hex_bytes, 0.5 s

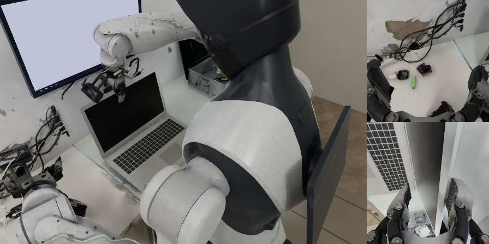R -258 541 751, -18 97 16, -74 -24 63, 59. L -424 565 425, -57 28 77, 80 2 59, 120. Camera 786, 0 67 74, 100 0 0

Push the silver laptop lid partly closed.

80451B7228C07F680F841800800800800800800000
